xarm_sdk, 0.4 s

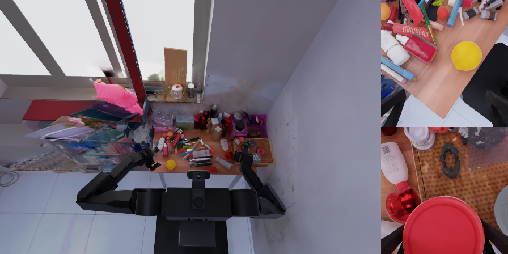R 387 -331 110, 48 -10 -87, -21 -98 0, 74. L 340 263 135, 33 -47 -82, -82 -58 0, 98. Camera -155 45 1352, 53 -1 -85, 2 -100 2
right.set_servo_cartesian([387.3, -331.0, 110.3, -179.8, -29.7, -12.3])
right.set_gripper_position(628)
left.set_servo_cartesian([340.2, 262.6, 135.2, 179.7, -35.1, -54.6])
left.set_gripper_position(833)

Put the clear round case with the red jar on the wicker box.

right.set_servo_cartesian([391.4, -334.4, 114.4, -179.8, -30.0, -12.2])
right.set_gripper_position(441)
left.set_servo_cartesian([340.1, 262.5, 135.1, 179.6, -35.1, -54.7])
left.set_gripper_position(842)
